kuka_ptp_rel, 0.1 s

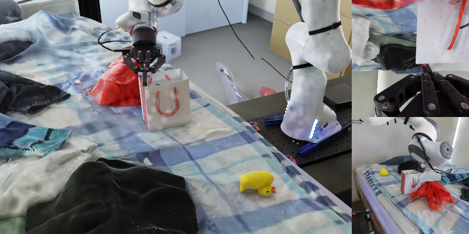R joints -1 8 -25 -115 64 101 -124, 587 -39 161, 30 79 -54, -94 35 0, 1. Camera 921 942 735, -33 -76 -56, -92 40 1

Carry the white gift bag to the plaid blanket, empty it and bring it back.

PTP_REL {A1 0.02, A2 0.04, A3 -0.01, A4 -0.07, A5 -0.03, A6 0.04, A7 -0.08}
GRIP(37.2)
